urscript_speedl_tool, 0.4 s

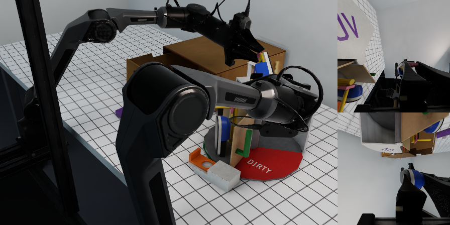R 211 357 696, 3 28 96, -100 -1 3, 34. L 214 335 807, 67 18 -72, 4 -98 -20, 20. Camera 626, 0 53 85, 100 0 0

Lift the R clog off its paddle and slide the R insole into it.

speedl(in_tool([0.000, 0.000, 0.000, 0.00, 0.00, 0.00]), a=5) # right
rq_move(255) # right
speedl(in_tool([-0.006, 0.000, 0.004, 0.00, 0.00, 0.00]), a=5) # left
rq_move(255) # left
